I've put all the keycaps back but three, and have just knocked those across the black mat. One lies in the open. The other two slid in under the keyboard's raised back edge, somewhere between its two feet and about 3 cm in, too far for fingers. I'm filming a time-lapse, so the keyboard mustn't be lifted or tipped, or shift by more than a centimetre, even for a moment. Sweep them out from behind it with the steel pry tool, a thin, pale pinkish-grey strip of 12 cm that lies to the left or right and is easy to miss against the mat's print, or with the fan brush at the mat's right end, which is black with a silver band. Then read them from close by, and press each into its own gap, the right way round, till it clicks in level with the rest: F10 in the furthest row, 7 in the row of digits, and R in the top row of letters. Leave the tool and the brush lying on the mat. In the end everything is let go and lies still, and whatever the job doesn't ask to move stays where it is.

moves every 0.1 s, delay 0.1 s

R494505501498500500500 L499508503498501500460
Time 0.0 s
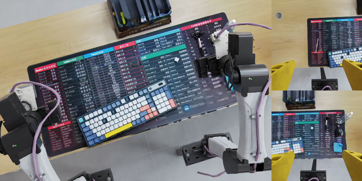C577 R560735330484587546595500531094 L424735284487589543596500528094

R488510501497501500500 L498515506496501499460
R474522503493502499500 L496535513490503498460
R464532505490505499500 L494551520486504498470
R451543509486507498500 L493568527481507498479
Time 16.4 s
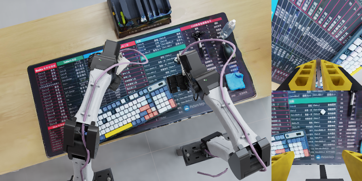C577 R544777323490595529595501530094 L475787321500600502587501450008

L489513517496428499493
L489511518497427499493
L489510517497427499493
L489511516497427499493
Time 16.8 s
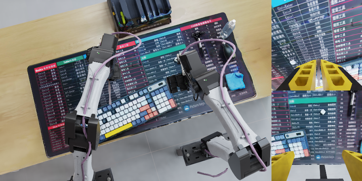C577 R544777323490595529595501530094 L474788328501600502597499523008

L491513514497432499492
L493516512497437499492
L498521508496451499492
L501525507497462499492
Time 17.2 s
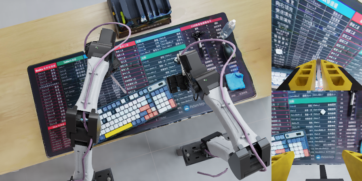C577 R544777323490595529595501530094 L475789333501600503567497574008

L505528504497477500492
L507529503498487500492
L507528502498494500492
L508529500498498500492
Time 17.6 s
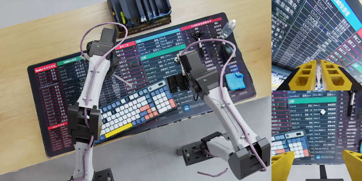C577 R544777323490595529595501530094 L476794334502600502552497585008

L506528500
L502527500
L500524500
L499523499
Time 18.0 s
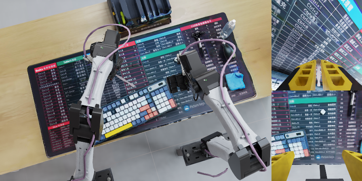C577 R544777323490595529595501530094 L478797335502600503552497585008

L499521498497499501492
L499519498497499501492
L499518498497499501492
L498517497497500501492
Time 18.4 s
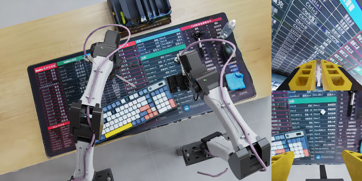C577 R544777323490595529595501530094 L478798335502600503552497585008

L498517497497500501492
L498517497497500501492
L499515497497500501492
L499509498
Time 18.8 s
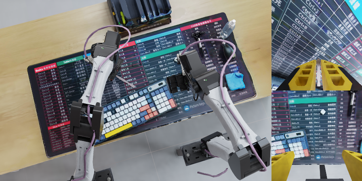C577 R544777323490595529595501530094 L477801334502600500552499586008

L499503500
hold
hold
hold
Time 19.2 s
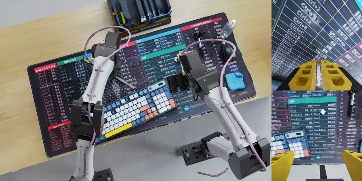C577 R544777323490595529595501530094 L477802334501600500552499586008

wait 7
L502499499500503500492
L505500499500506500492
L511501497500511500492
L517502496500516500492
L524502494500522500492
L528503493500526500492
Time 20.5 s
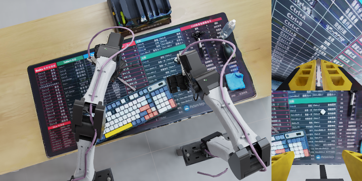C577 R544777323490595529595501530094 L481803333501600500562499579008

L529503492500528500493
L529503492501528500492
L528503492501527500492
L527502492501526500492
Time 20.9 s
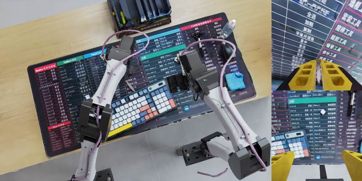C577 R544777323490595529595501530094 L491804329501600499580500559008

L524499494501522500492
L520499495501520500492
L515499497501518500492
L511499498501518500492
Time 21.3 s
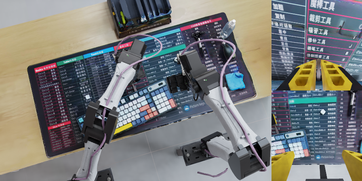C577 R544777323490595529595501530094 L497804327501600499591500542008

L506499500501520500492
L504499501501523500492
L502499502501528500492
L502499502501532500492
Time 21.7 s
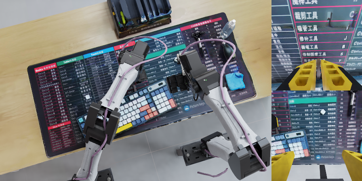C577 R544777323490595529595501530094 L498804326501600499597500523008

L502499502501536500493
L502499502501538500493
L503499501501539500493
L503499502501539500492
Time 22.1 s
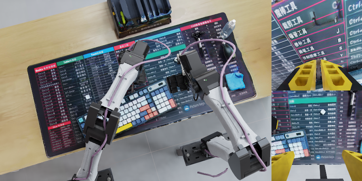C577 R544777323490595529595501530094 L498804326500600499599500490008

L503499501500539499492
L503499501500540499492
L503499501500540499492
L504499501500540499492
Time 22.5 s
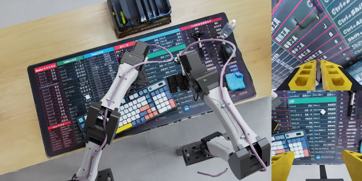C577 R544777323490595529595501530094 L497804326500600499589500455008

L504499501500540499492
L504499502500540499492
L504499502501539499492
L504499502501539499492
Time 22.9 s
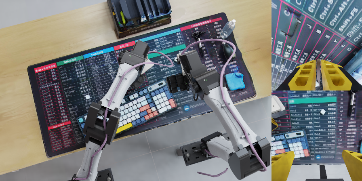C577 R544777323490595529595501530094 L496804326499600499567500426008

L504499502501535499492
L504499502500532499492
L505499501500525499492
L505499501500519498492
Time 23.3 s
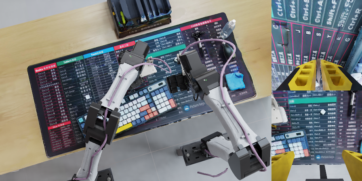C577 R544777323490595529595501530094 L495804327498600499542500409008

L505499501500510498492
L505500501500502498492
L506500501500494498492
L505501501500488498492
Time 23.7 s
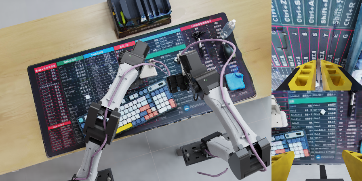C577 R544777323490595529595501530094 L495804327498600499537500407008

L505501501500487498492
L505501501500488498492
L505501501500492498492
L505501501500495498492
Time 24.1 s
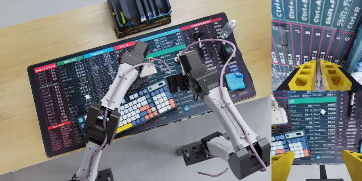C577 R544777323490595529595501530094 L495804327498600499547500412008

L505501501500497498492
L505501501
L505501501
L505501501
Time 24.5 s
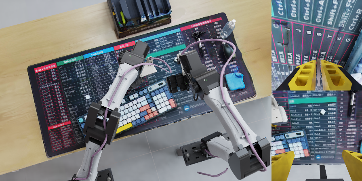C577 R544777323490595529595501530094 L495804327498600499549500413008

L505501501
L505501502
L504500502
L503499502
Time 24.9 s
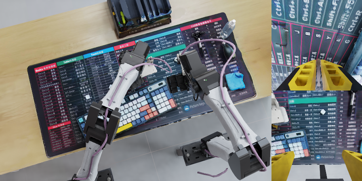C577 R544777323490595529595501530094 L496804327499600498550499413008

L501498502
L501498501
L501498501
hold
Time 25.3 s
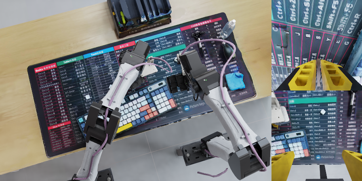C577 R544777323490595529595501530094 L497804327499600499550499413008

hold
L499499500500500500514
L499500500500500500505
hold
hold
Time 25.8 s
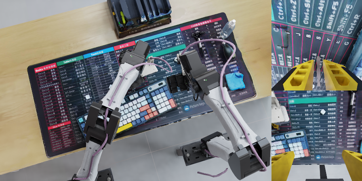C577 R544777323490595529595501530094 L497804327500600499550499413014

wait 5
L500494500
L499489499
L499477499
L498467497
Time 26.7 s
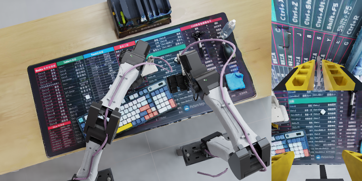C577 R544777323490595529595501530094 L497803327500600499550500413013

L487462492501500499500
L475463486501500498500
L454469476502500495500
L436473473504500493500
